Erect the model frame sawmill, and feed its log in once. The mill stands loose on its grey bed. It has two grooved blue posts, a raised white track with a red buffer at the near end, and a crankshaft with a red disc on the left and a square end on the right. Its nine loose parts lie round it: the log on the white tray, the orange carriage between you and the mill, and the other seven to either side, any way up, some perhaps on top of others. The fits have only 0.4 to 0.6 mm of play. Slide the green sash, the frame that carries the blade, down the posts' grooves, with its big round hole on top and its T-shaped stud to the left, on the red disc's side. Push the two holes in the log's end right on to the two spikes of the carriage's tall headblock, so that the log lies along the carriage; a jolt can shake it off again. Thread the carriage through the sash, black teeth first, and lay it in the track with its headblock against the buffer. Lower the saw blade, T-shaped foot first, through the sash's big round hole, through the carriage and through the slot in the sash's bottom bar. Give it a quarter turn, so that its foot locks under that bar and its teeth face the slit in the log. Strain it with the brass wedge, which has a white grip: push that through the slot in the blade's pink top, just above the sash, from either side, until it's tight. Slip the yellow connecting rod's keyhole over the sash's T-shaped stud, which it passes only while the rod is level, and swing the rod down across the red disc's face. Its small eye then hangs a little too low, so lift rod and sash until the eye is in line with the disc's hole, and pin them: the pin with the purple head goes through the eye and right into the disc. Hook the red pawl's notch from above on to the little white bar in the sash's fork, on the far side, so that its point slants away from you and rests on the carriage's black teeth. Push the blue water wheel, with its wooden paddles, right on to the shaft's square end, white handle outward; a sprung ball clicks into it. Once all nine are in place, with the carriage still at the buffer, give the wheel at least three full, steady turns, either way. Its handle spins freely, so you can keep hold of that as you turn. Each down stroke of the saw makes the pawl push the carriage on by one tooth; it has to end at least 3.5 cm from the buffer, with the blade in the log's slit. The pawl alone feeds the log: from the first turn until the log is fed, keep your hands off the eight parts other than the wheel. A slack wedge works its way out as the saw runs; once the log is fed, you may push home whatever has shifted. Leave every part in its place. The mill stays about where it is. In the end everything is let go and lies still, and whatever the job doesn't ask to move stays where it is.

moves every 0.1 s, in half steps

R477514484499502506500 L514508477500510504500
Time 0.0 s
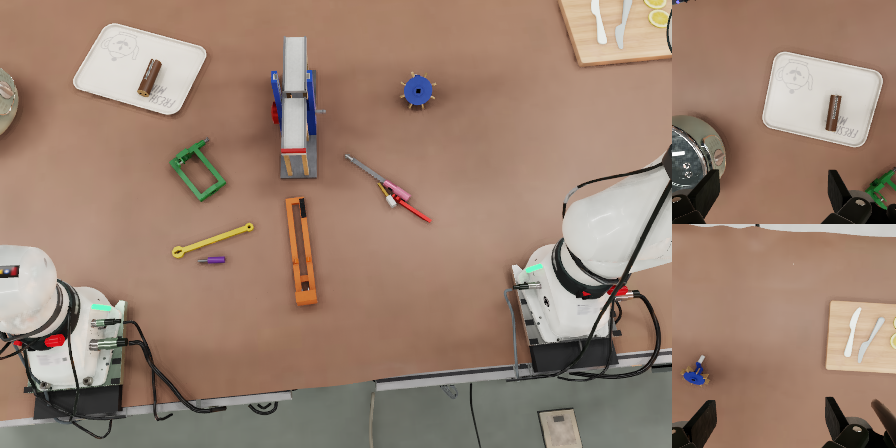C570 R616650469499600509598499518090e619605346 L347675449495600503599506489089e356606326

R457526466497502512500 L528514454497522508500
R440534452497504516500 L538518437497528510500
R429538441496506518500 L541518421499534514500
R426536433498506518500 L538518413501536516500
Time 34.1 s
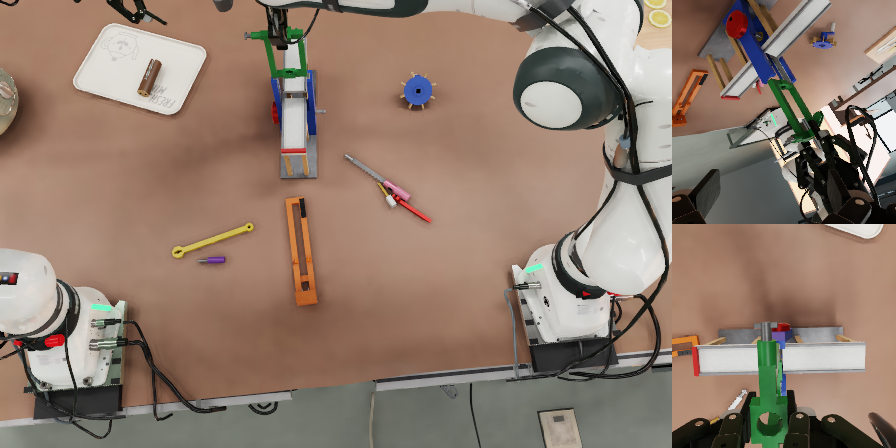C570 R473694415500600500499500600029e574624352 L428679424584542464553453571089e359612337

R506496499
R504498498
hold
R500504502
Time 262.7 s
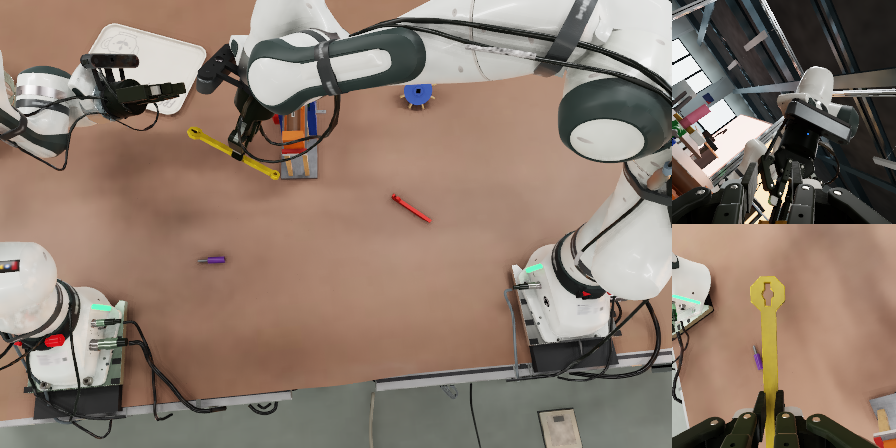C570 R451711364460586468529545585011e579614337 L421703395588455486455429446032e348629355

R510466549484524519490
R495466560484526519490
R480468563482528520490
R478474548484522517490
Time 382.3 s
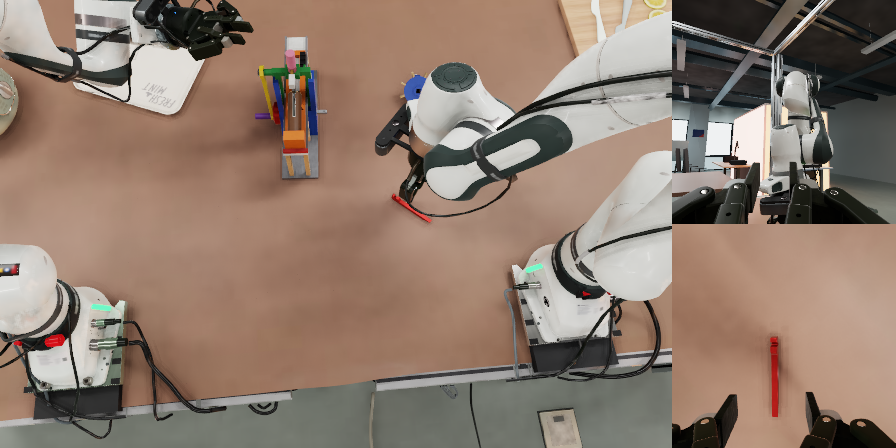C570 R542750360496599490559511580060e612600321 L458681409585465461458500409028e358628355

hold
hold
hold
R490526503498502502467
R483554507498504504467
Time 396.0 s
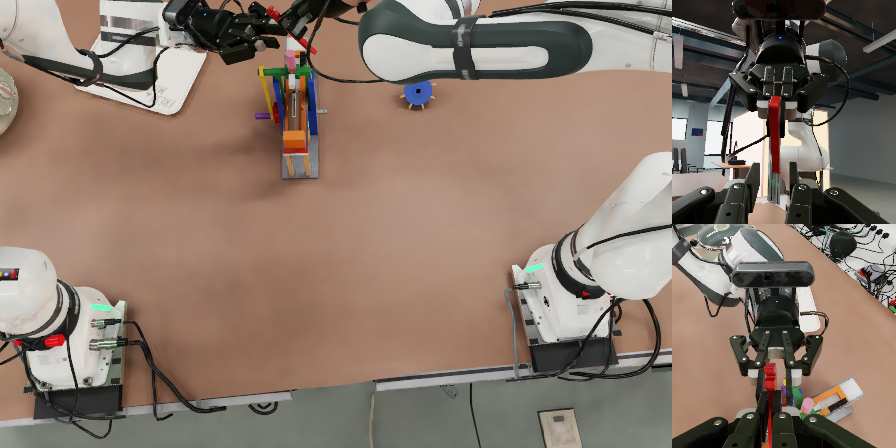C570 R477665401442577526542500591007e612599320 L475674401585466460458500409028e364622350

hold
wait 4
L508498497498498498500
L517494493
L525492490496498496500
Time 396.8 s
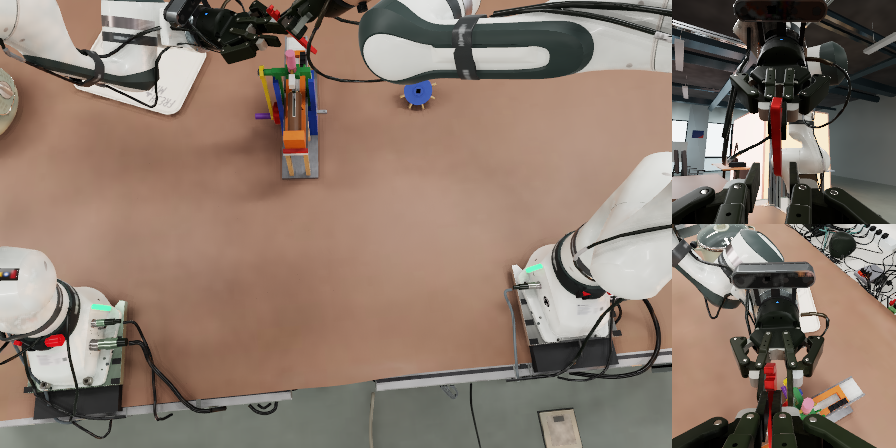C570 R477665400442577526542500591007e612599320 L476673401585465461458500409028e364623350

L529492489496498496500
R502504498 L529494487
L529498487498496500500
L527502488
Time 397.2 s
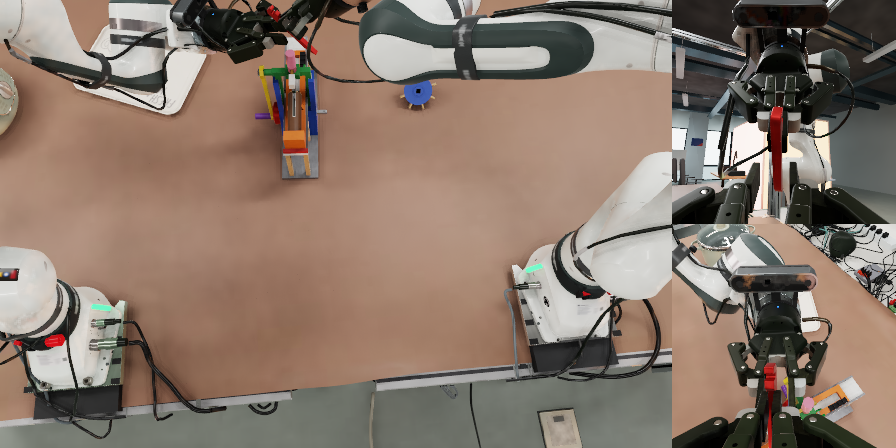C570 R477665400442577526542500591007e613599320 L479670400584461462458500409028e364623350

L527504488
L525506486
L525506486499496506500
L519508488501498506500
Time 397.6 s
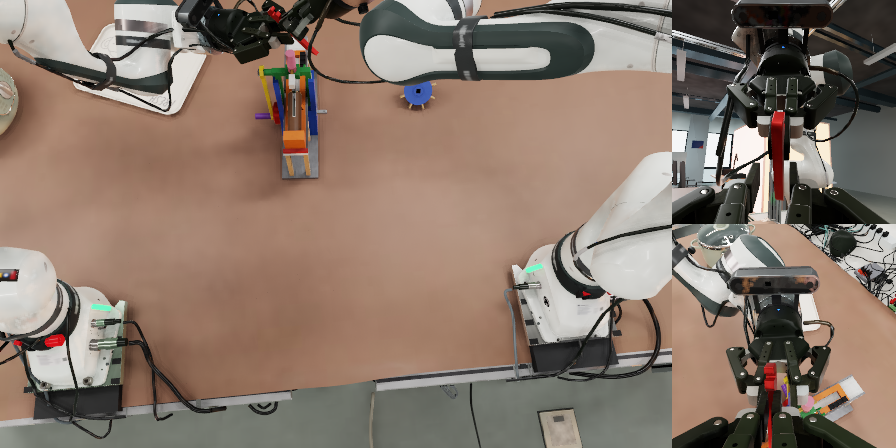C570 R477665400442577526542500591007e613599320 L482669399583460462458500409028e365623350

L519508488501498506500
L521506488501498506500
L519506490501496506500
L521506488501496506500
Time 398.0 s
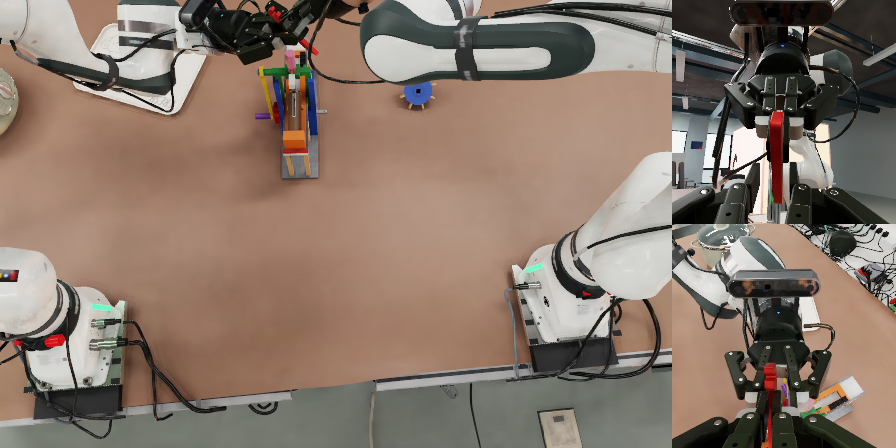C570 R477665400442577526542500591007e613599320 L483669398583460462458500409028e366623350

L523504488501496506500
L519506488501496508500
L515508489501498508500
L511510491501498508500
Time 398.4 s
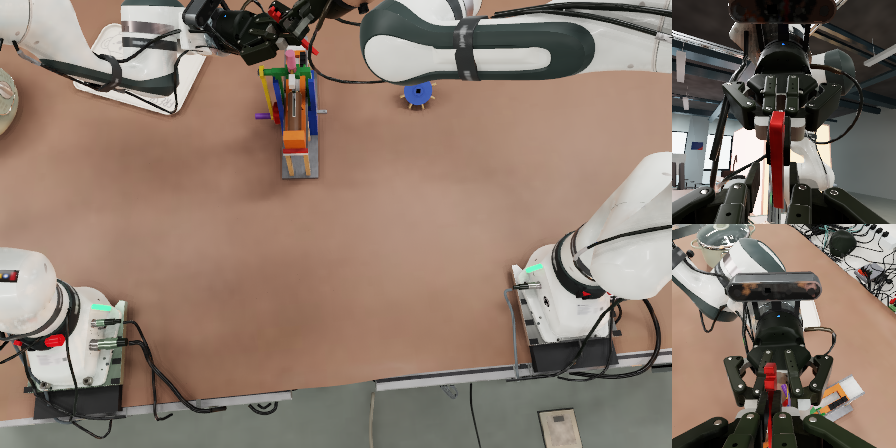C570 R477665400442577526542500591007e613599320 L485668397583459462458500409028e366623350

L509510493501498508500
L509510493501496508500
L509510493501496508500
L507506493501498506500
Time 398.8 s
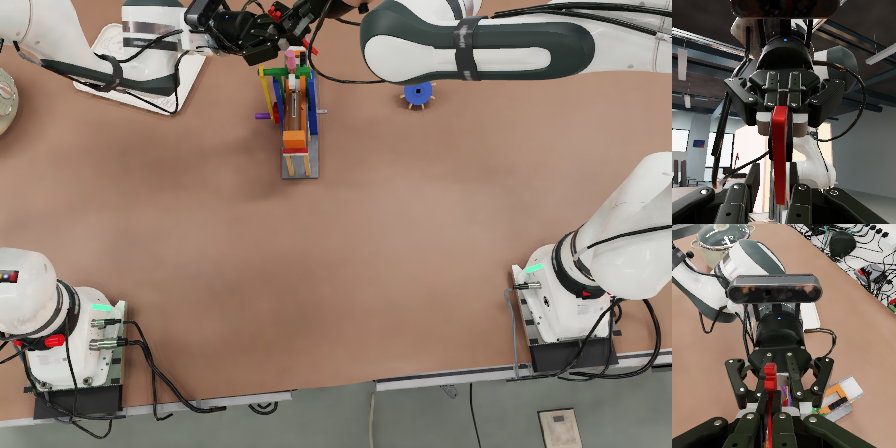C570 R477665400442577526542500591007e613599320 L486669398584461463459499409028e367623350

L503504490
L499502492
L496500496
L496500500
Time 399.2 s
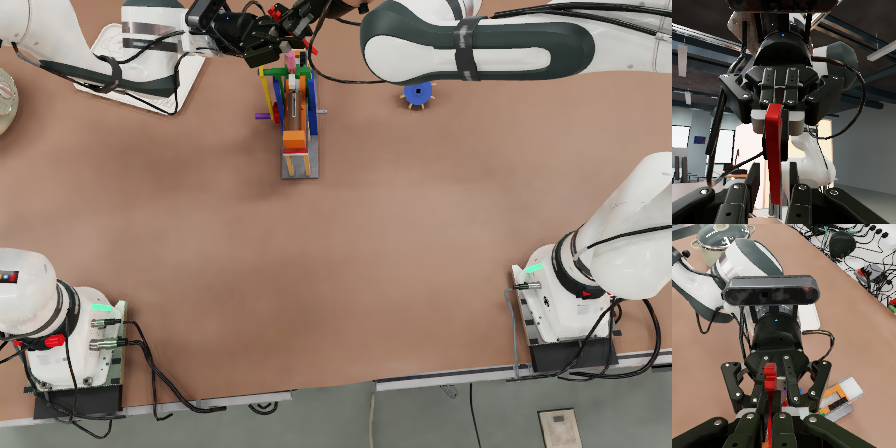C570 R477665400442577526542500591007e613599320 L486669396585462463459499409028e367622349

hold
hold
hold
L502502500500500500472
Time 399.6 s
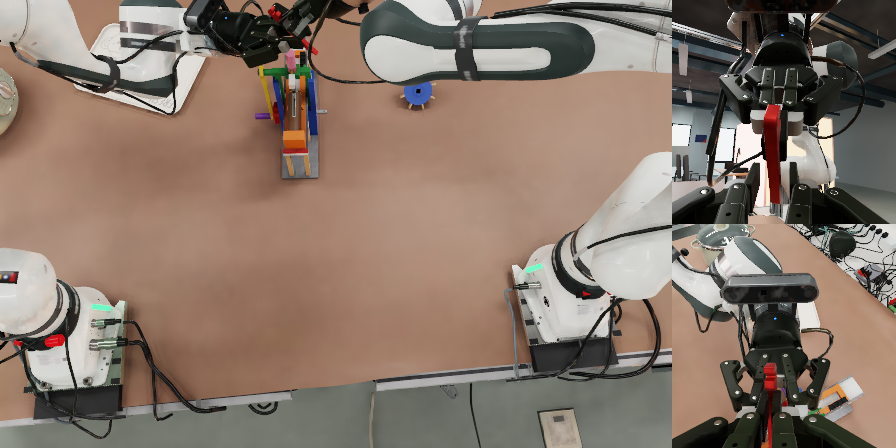C570 R477665400442577526542500591007e613599320 L486669396585463463460499408028e367621348

L502500500500500500472
L500500500500500500474
L500500502500500500491
L500500502500500500491
L500500502500500500491
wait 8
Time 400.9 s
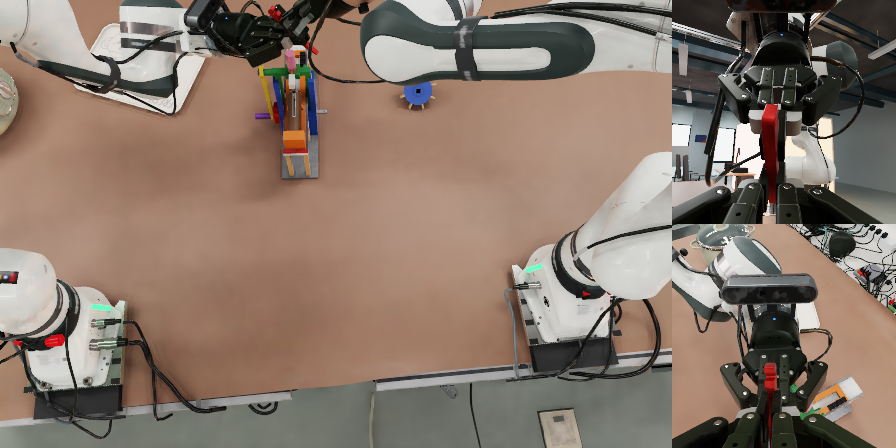C570 R477665400442577527542500591007e613599320 L486669396585463463460499409009e367621348

R498500500500500500516
R498500500500500500516
R498500500500500500516
R498500500500500500506
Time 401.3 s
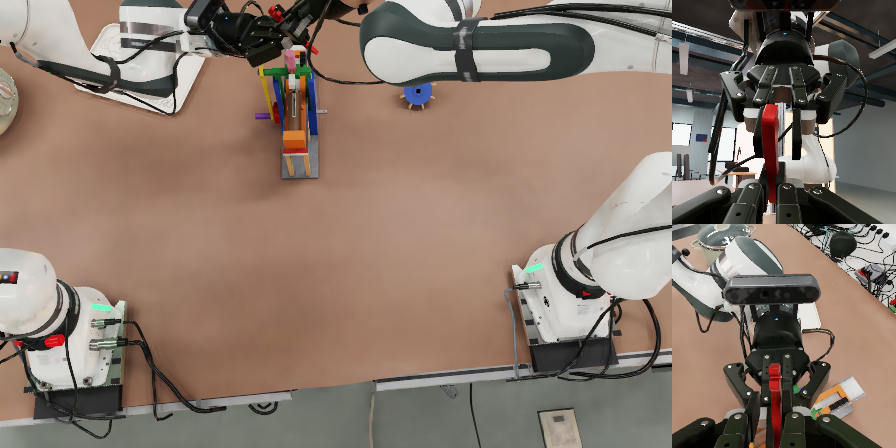C570 R477665400442577526542500591023e613599320 L486669397585463463460499408009e367621348

hold
R501500506
R501500506
R501500506
R501500506
R501500506
R501500506
R502500504
hold
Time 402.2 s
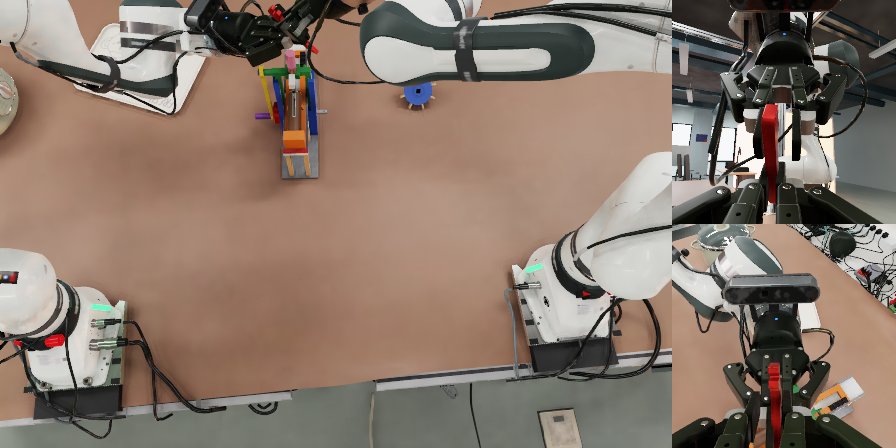C570 R477665400442577526542500591023e613599320 L486669397585463463460499408009e367621348

R512484497
R525468490
R537452485498500498500
R548442478496502496500
R560446479487504491500 L500470498
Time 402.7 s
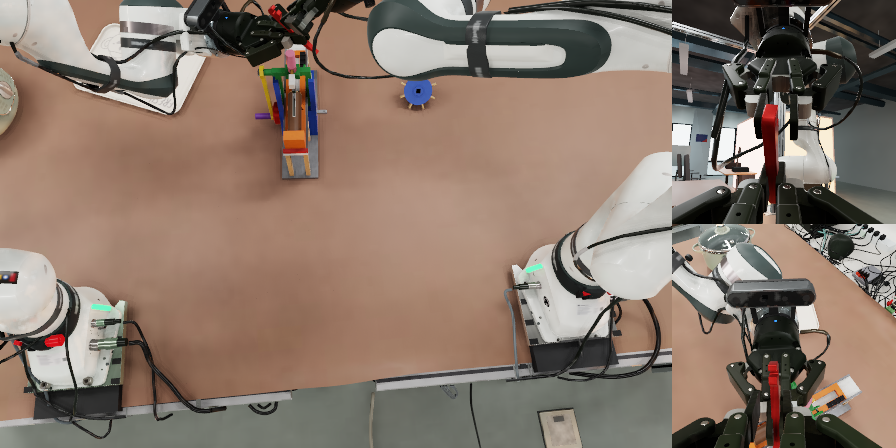C570 R480661399442577526542501591023e616599318 L486669397585463463460499408009e367621348

R564452484481506488500 L500440498
R567474496471510485500 L500426500508504505491
R564490506465510483500 L498420500515506511491
R555512513459510484500 L495440510526510520491
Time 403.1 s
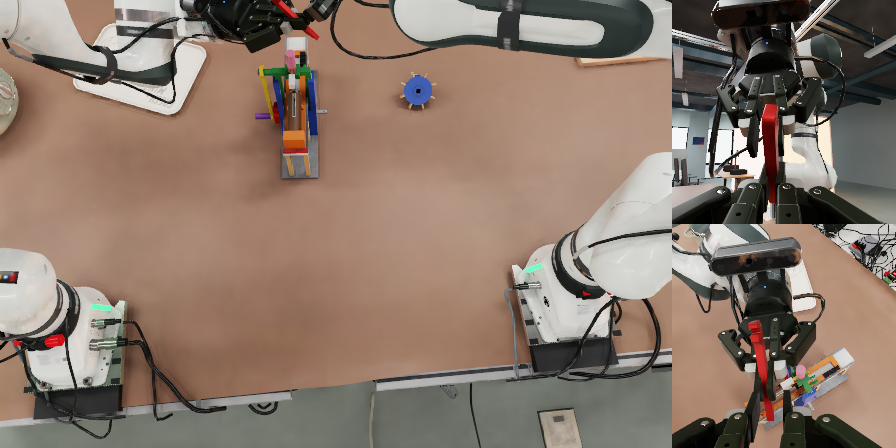C570 R490657399450584519547509588023e620599317 L486659397584464460458503409009e367618345

R547524518457510486500 L493466515536512529491
R536532523457508490500 L492502527541514534491
R528540527459506492500 L492524539543514536491
R523544530458504496500 L494542546543514536491
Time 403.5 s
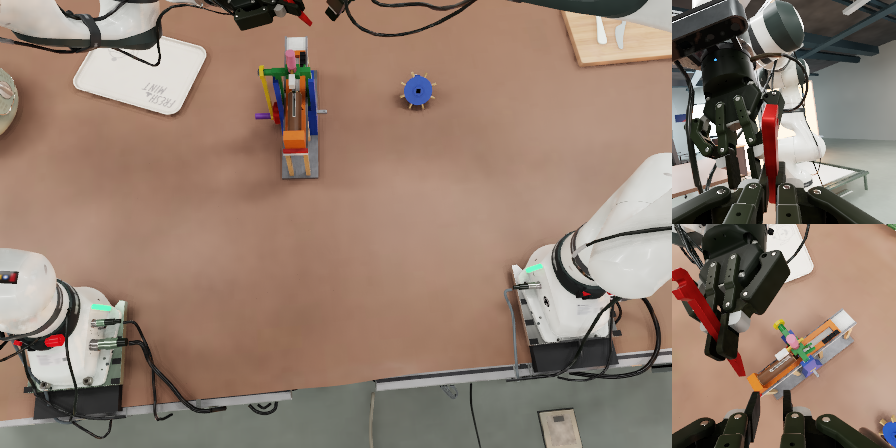C570 R498662403455589507554521581023e618599319 L485656399585482451452513413009e367616342

R523548532456502498500 L500550548543516534491
R521546532456500500500 L506558551543516534491
R521544532457498504500 L507562553541516532491
R517542532459498506500 L507566555541516532491
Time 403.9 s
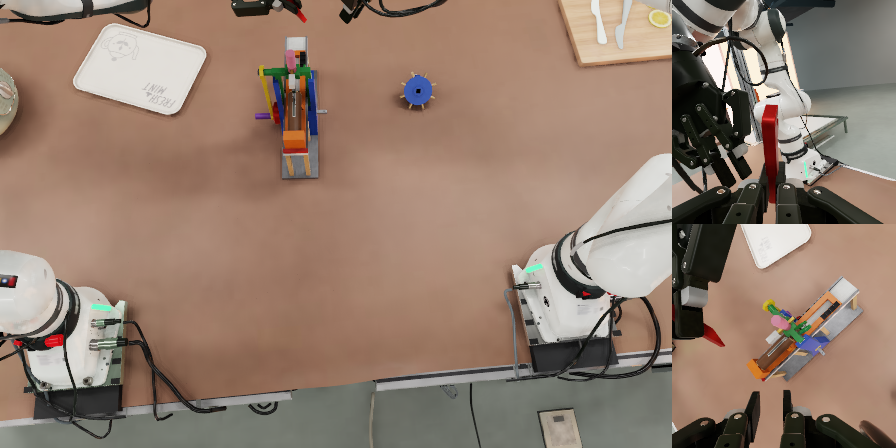C570 R505672409456589488559539571023e612600327 L483662405581511443442525423009e369619345

R517542532459498510500 L505566557541516532491
R517544532459498514500 L505566559543516532492
R519546534456496516500 L505566559543516534492
R521548538456496520500 L505566559543514534492
